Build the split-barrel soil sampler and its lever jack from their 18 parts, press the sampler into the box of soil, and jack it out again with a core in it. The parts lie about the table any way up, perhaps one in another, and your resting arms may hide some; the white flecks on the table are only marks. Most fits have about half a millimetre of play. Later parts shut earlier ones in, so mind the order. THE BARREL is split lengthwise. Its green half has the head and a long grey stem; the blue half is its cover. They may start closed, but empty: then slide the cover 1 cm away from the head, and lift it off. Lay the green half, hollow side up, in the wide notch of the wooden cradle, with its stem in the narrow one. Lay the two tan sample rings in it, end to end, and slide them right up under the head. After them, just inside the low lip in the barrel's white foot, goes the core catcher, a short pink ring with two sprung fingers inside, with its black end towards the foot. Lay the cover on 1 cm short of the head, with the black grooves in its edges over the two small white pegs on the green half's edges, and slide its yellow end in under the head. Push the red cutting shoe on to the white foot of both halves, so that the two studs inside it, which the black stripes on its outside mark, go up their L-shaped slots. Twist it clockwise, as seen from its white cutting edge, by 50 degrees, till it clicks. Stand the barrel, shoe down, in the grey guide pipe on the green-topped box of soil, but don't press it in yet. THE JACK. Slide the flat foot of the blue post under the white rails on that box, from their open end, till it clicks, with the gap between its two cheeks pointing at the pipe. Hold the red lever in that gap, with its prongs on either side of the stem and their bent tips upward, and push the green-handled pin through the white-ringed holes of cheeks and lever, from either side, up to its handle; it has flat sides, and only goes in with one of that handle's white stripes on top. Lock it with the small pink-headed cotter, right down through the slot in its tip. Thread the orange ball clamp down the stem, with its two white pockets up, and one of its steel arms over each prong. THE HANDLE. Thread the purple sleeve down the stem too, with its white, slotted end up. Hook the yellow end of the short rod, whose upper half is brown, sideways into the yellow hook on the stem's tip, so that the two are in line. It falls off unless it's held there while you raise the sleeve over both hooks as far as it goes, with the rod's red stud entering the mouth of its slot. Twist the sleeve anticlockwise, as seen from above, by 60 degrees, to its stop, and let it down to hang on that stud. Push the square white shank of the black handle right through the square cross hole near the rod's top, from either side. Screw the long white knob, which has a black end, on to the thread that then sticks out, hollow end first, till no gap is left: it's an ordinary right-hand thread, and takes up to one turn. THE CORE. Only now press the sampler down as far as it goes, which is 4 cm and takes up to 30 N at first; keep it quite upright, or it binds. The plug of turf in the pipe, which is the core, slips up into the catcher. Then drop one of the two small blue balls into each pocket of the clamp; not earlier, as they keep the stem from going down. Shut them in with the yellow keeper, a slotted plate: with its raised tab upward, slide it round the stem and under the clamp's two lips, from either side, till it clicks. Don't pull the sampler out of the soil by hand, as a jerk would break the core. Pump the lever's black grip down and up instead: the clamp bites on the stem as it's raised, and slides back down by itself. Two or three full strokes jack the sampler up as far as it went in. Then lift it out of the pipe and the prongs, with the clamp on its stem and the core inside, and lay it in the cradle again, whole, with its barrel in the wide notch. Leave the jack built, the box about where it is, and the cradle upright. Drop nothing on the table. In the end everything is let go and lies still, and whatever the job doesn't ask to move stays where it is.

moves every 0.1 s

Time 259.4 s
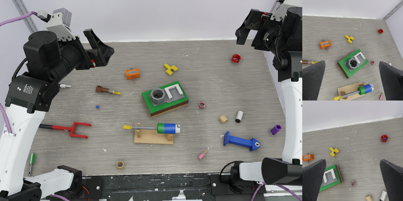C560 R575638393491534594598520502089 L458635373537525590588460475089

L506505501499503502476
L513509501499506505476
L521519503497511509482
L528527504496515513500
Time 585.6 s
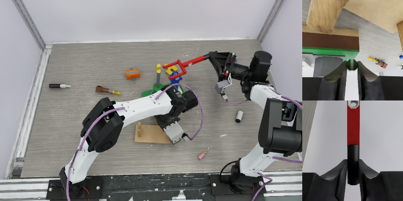C560 R551682406408506538493400497018 L501725366481595525416498446016

L505503500502501498490
L505503500502501498490
L505502500
L504500500
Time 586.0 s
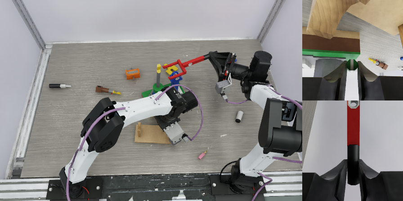C560 R551682406408506538493400497018 L502726366482595526416499446016

L504498500
L502498500
hold
hold
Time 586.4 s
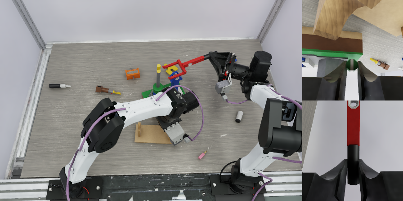C560 R551682406408506538493400497018 L503726366483595527416500446016

L499498500
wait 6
L499502500
L499505500501500501490
L499505500
L500507500
L502509500
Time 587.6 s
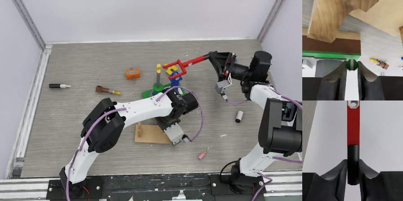C560 R551682406408506538493400497018 L502727366481594527416499447016

L502508500
L502508500
L503507501
L503507501
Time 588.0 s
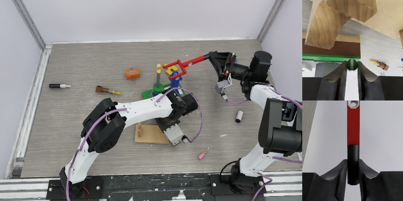C560 R551682406408506538493400497018 L502728366482594528415499447016

L503506501
L502506500
L502506500
L502506500
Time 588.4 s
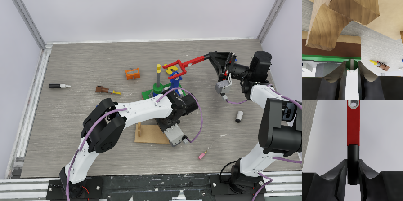C560 R551682406408506538493400497018 L502728366482594528415499447016

L502505500
L502504500
L501504500
L500504500
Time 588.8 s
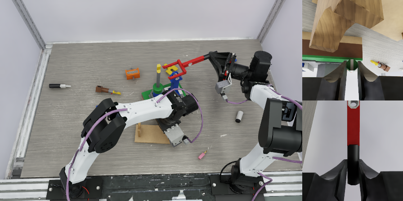C560 R551682406408506538493400497018 L503729366483594528415500447016

L499504500
L499503500
hold
hold
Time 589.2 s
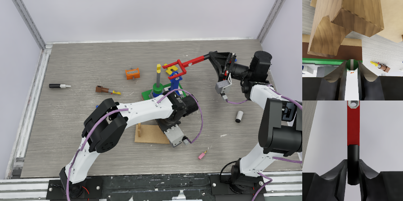C560 R551682406408506538493400497018 L503730366482594528415500447016

hold
L500499500500499500522
L500499500500499500522
L500499500500499500520
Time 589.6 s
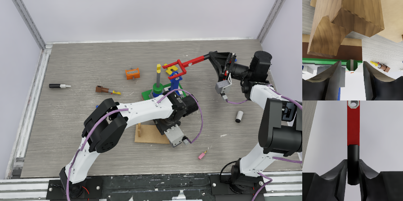C560 R551682406408506538493400497018 L503730366482594528415499447036

hold
hold
hold
hold
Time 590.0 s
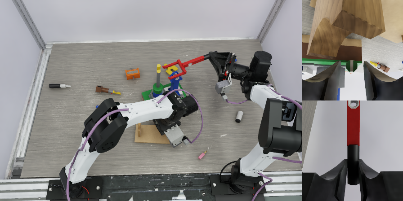C560 R551682406408506538493400497018 L503730366482594528416499446036

hold
hold
hold
hold
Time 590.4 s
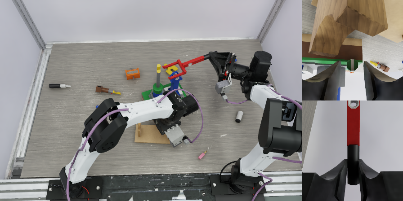C560 R551682406408506538493400497018 L503730366482594528416500446036

hold
hold
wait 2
L504493499501500499500
L508487499501500498500
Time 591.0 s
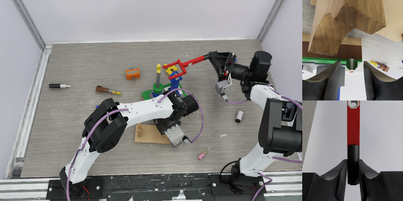C560 R551682406408506538493400497018 L503729366482594528416500446036

L509479494
L509476490
L506467485
L504457483
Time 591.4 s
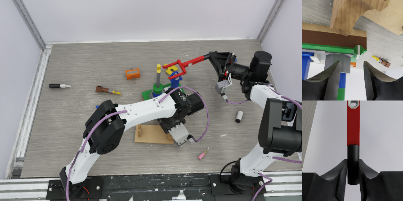C560 R551682406408506538493400497018 L507723365484594530415502447036

L498456488503494499500
L491462492505488498500
L482479494506482498500
L480486496508478496500
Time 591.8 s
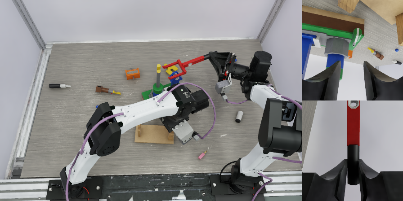C560 R551682406408506538493400497018 L507712362483593531421506439036

L484489497510477493500
L486489498512476490500
L488489497512476489500
L491486498514476486500
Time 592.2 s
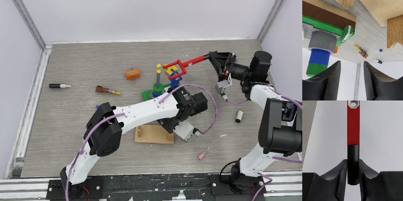C560 R551682406408506538493400497018 L503713361478591534436513424036

L494484500515476483500
L495484500516476482500
L496485500516476481500
L498487500516476481500
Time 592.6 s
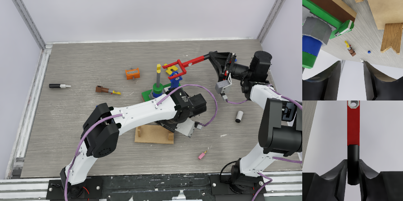C560 R551682406408506538493400497018 L501712360478589540455527415036

L498489500515476481500
L498489500515476481500
L498489500515476480500
L499489500516476479500
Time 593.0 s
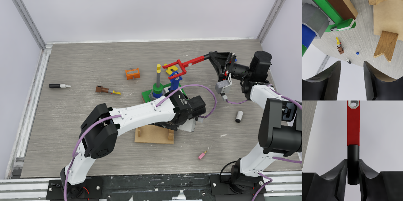C560 R551682406408506538493400497018 L499713359479587545478540411036

L500489500516477479500
L501489501516477478500
L501490501516477478500
L501491501516477478500
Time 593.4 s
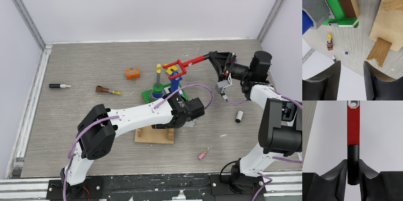C560 R551682406408506538493400497018 L499714358480584550502552414036

L501491501516477477500
L503491501516478477500
L503490502516478476500
L504490503516478476500
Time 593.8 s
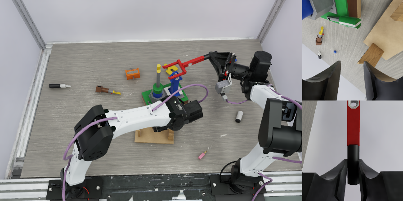C560 R551682406408506538493400497018 L498715357481581555526558423036

L504490503516478476500
L504490503516478476500
L505491503516478475500
L505490503516478475500
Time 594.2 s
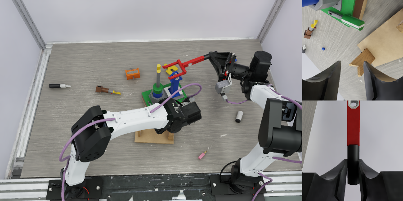C560 R551682406408506538493400497018 L498717356481578560548560436036

L505490504516478474500
L506489505517479474500
L505490505517479474500
L506489505516479474500
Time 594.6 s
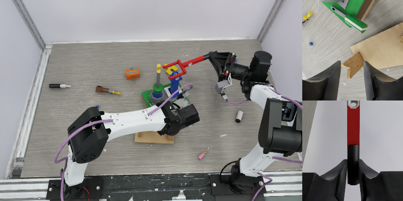C560 R551682406408506538493400497018 L498718355482574564568557454036

L507489506516480474500
L507488507516480473500
L506488507516480473500
L506487507516480473500
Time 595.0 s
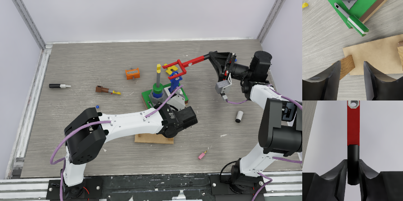C560 R551682406408506538493400497018 L499719355483571568584547472036

L507487507516480473500
L507487507516480473500
L506487508516481472500
L505486508516481472500
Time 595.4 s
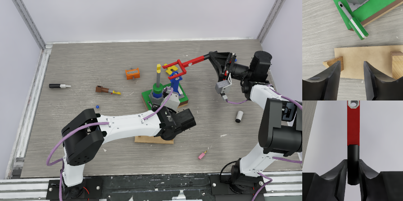C560 R551682406408506538493400497018 L499720355483567572594533492036

L505485509516481472500
L507483509517481471500
L506483509516481471500
L505484509516482472500
